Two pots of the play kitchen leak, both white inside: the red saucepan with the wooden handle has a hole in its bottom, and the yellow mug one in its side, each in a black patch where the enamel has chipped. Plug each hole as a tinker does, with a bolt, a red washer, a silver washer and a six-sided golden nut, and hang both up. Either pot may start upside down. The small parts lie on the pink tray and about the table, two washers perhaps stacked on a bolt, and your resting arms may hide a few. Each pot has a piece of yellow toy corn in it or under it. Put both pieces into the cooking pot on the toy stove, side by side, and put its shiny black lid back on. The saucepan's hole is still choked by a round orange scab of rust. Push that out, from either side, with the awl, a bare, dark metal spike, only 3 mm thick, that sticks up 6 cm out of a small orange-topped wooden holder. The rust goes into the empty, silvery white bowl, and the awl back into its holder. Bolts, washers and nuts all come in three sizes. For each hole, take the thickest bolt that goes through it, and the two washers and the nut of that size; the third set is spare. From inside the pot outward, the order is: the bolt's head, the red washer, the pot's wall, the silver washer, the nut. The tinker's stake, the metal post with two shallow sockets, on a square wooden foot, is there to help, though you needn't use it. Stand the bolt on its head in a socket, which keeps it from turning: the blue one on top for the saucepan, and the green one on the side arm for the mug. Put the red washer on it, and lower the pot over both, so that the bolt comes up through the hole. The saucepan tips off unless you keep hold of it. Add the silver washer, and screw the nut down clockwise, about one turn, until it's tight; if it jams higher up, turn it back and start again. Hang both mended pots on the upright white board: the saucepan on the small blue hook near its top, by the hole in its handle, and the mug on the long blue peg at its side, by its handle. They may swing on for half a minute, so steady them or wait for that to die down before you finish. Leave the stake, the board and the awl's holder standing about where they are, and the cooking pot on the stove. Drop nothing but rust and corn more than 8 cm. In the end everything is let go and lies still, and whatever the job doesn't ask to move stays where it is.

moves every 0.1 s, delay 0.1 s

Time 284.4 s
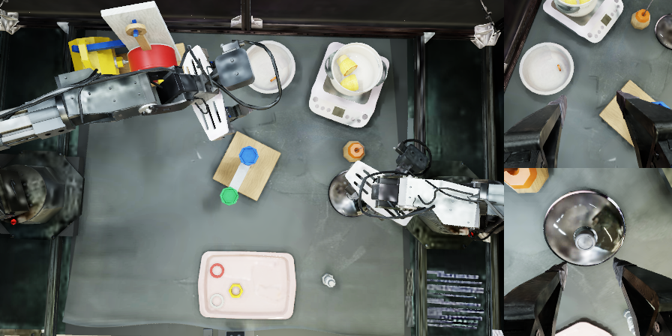C585 R562700253497600502574504433047 L500664297563575520531499405053

R503525504
R505522503
R506518502
R506512502
R506508502
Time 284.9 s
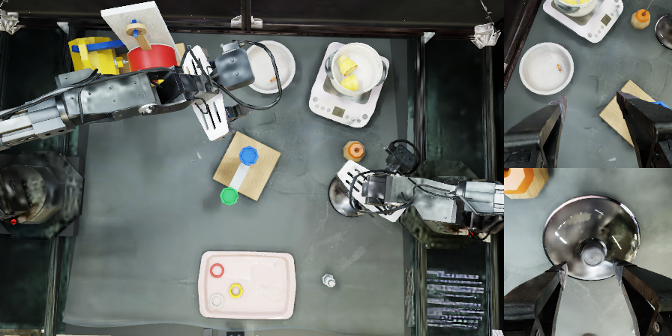C585 R561707253497600502574504433047 L500664297562575520531499405053

R507505501
R507504501
R507503501501500499460
R507503501501500499460
R505502500500500499468
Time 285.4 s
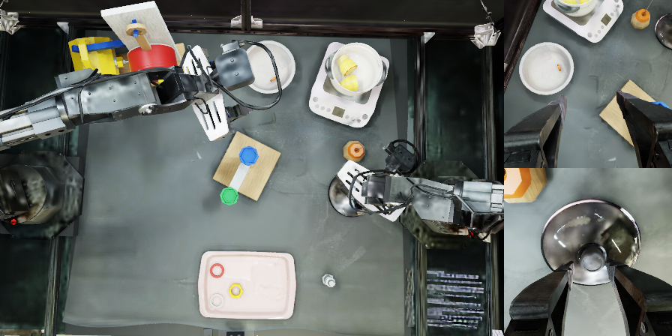C585 R562708254498600503574504433024 L500664297562575520531499405053

R503501500500500499478
R502501500500500500478
R502501500500500500478
R502501500
hold
R501496500
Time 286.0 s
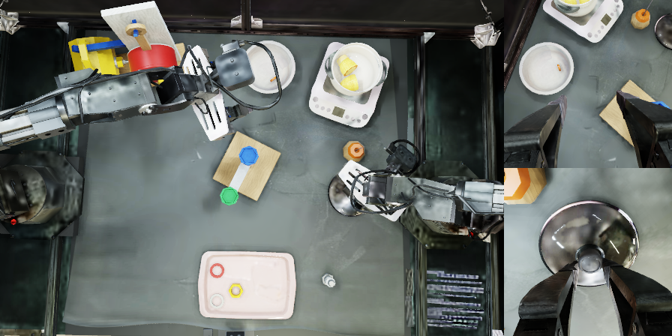C585 R562708254497600503574504433024 L500664297562575520531499405053

R501490500
R498475501500503500490
R493461503500505501490
R488446507500510502490
R488437511500513502490
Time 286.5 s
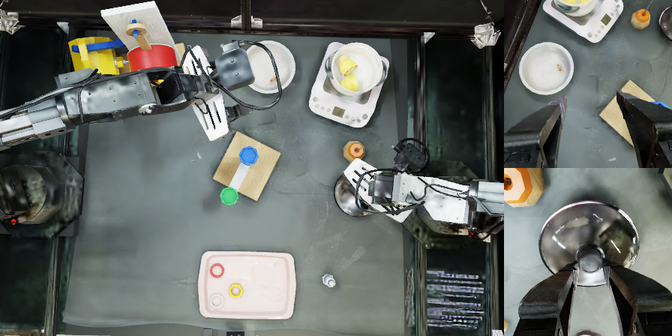C585 R564698255500600503570502429024 L500664297562576520531499405053

R486437523500521502490
R485441532501526502490
R485451547501532503490
R485460557501534503490
R489471567501537502490
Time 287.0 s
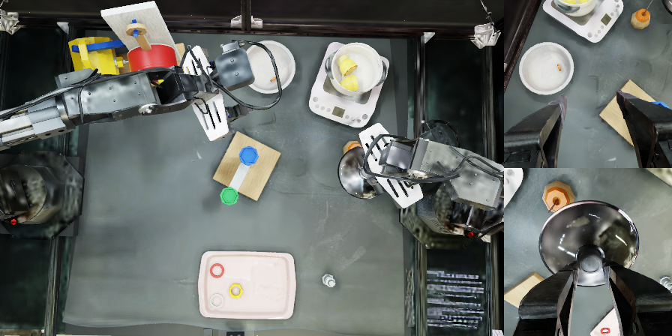C585 R561677271501600503536502407024 L500664297562576520531499405053

R492479570501537502490
R495485572501537502490
R497488574501536502490
R499491574502535502490
R500493572502533502490
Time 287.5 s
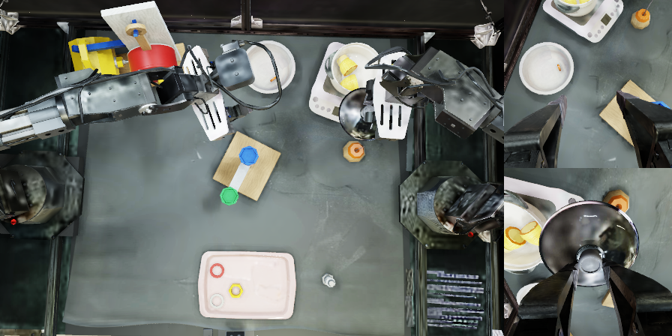C585 R563673302504600501479502402024 L500664297562576520531499405053

R500497563502528502490
R500499557503523502490
R498500541503515502490
R497501530503510503490
R497500518503505502490
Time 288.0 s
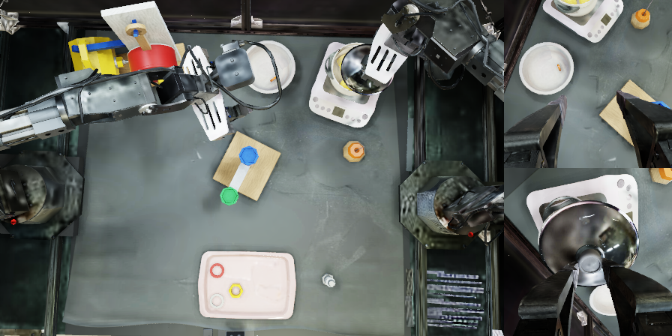C585 R566677322504600500449502414024 L500664297562576520531499405053

R496497511503502502490
R495493508503501502490
R495492506503501503490
R495491505502501502490
R495491506503501502490
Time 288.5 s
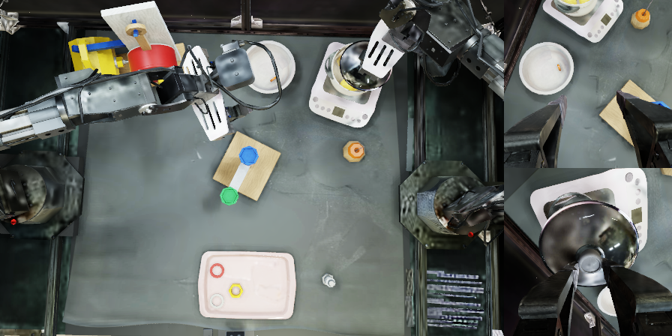C585 R566679323504600500447502415024 L500664297562576520531499405053

R496490506503501502490
R495490505503500502490
R496492503
R498493502
R498495501
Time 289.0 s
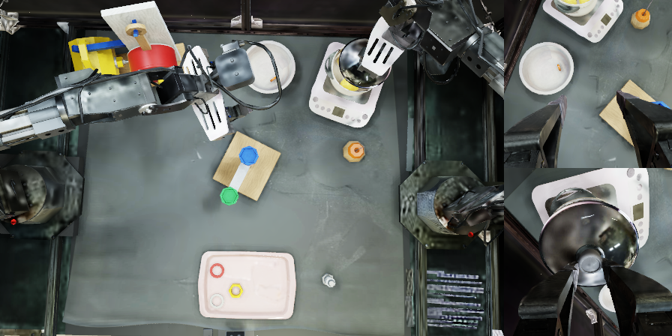C585 R565677324503600501446503416024 L500664297562576520531499405053

R499497501
hold
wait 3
R499504500
R499509501
R499517500
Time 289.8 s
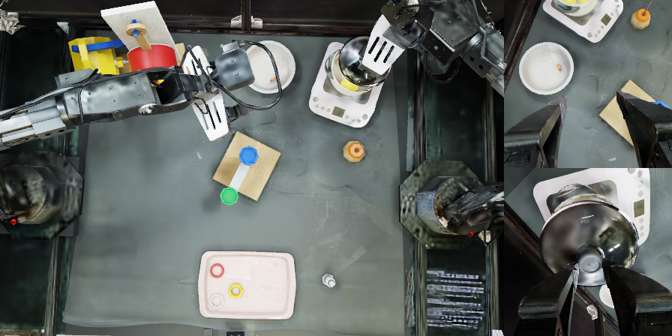C585 R564676325502600503446504416024 L500664297562576520531499405053

R500525499
R501527497
R501524497
R502520496
R502517496
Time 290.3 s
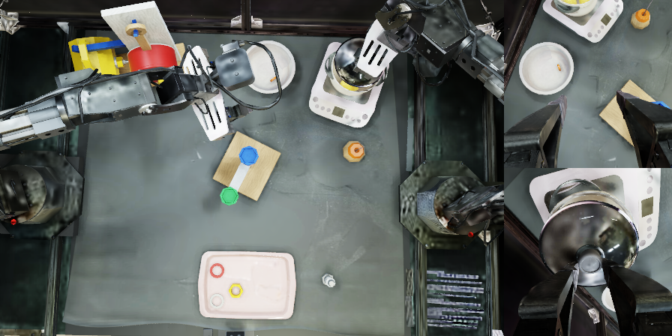C585 R564683326501600504446504416024 L500664297562576520531499405053

R502514495
R502512495
R502511495
R502510495
R502509495
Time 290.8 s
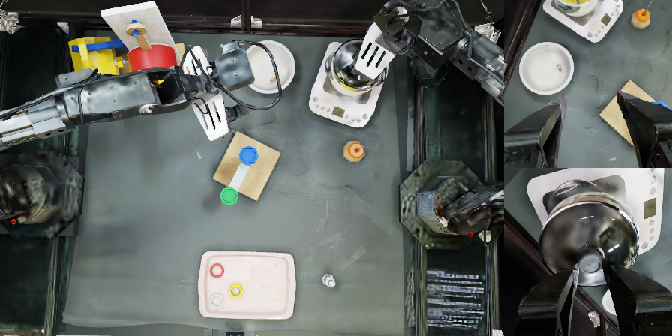C585 R564684326501600504446504416024 L500664297562576520531499405053

R503509496
R502509496
R502506497
R501503497
R500502498
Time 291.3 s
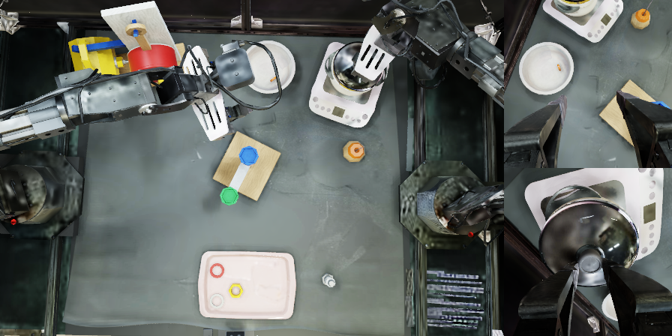C585 R564686325502600503446503416024 L500664297562576520531499405053

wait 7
R500501501
hold
R501502500500500500524
R501502500500500500524
R501501500500500500519
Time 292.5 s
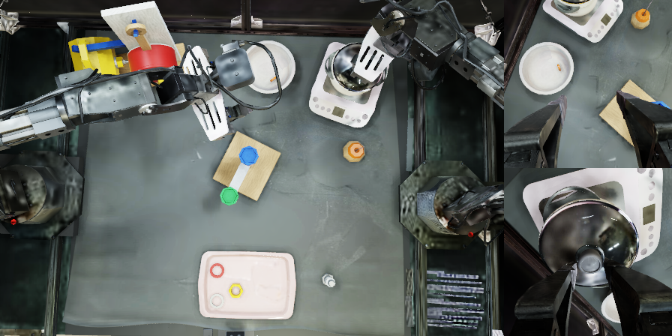C585 R564687325502600503446503416043 L500664297562576520531499405053

hold
hold
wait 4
R500494501
R500487501
R501473499
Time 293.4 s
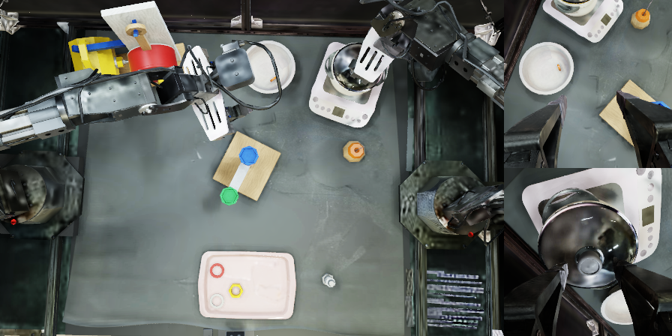C585 R565687324503600501446503416046 L500664297562576520531499405053

R502462499
R508459491
R513462482
R518469475
R522476469
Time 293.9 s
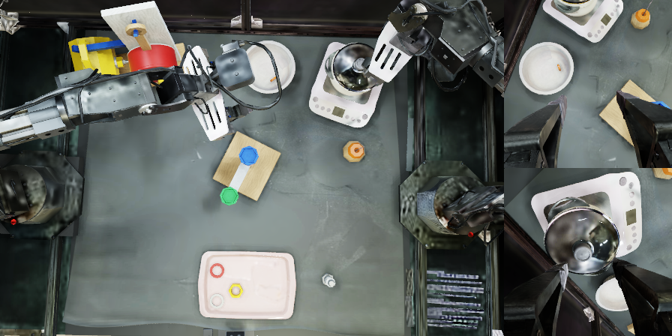C585 R569672318502600502446503416046 L500664297562576520531499405053

R519484475
R515489482
R508495490
R504498496
hold
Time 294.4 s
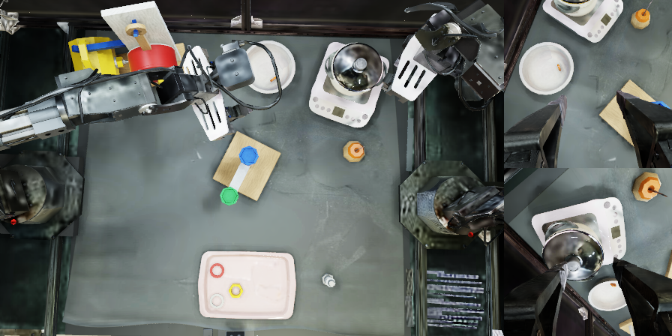C585 R574668310502600503446503416046 L500664297562576520531499405053

hold
hold
hold
hold
hold
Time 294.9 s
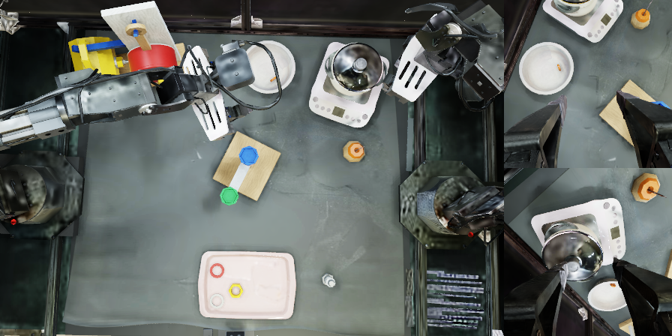C585 R574668310502600503446503416046 L500664297562576520531499405053

hold
hold
hold
hold
hold
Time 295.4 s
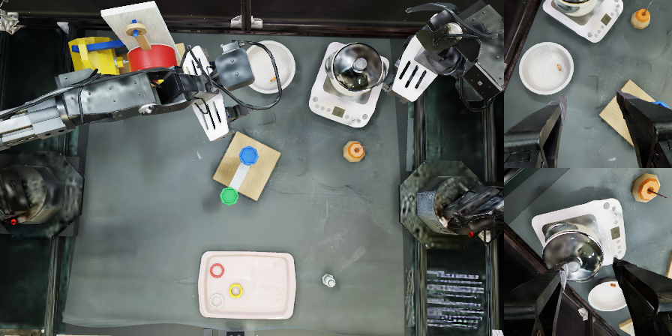C585 R574668310502600502446503416046 L500664297562576520531499405053

hold
hold
hold
